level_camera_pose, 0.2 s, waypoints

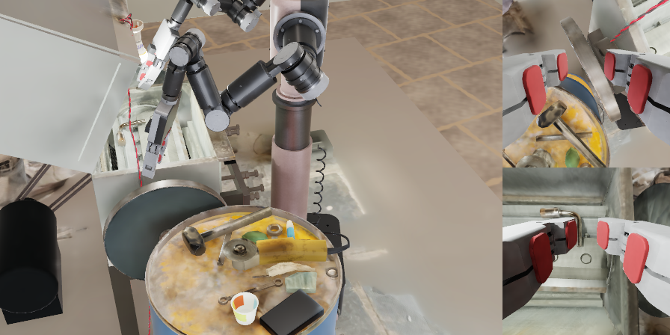R -426 1232 2128, -51 85 -13, -25 0 97, 33. L -306 1177 1528, -28 96 7, 24 0 97, 57. Base. Head 14 58. Camera 1378, 0 61 79, 100 0 0
R394808782449585487475500597033 L424794632472596507524500597057 B500500500 E500500

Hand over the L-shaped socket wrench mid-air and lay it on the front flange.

R392810781448585487475500597032 L424794632472596507523500597057
